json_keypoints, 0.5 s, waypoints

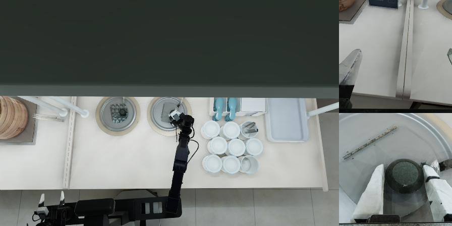R 567 -382 195, 77 41 -50, 53 -84 13, 44. L 130 335 316, 99 3 -16, 3 -100 1, 101. Camera 272 -335 1618, 20 -2 -98, -8 -100 0
{"right": {"points": [475.4, -431.2, 254.6, 550.1, -355.2, 190.9, 584.2, -408.6, 199.2]}, "left": {"points": [11.3, 331.7, 335.2, 131.5, 274.5, 316.5, 127.9, 395.4, 315.3]}}

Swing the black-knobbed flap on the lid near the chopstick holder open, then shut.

{"right": {"points": [471.4, -441.4, 230.4, 550.9, -363.9, 177.4, 579.3, -409.8, 180.4]}}
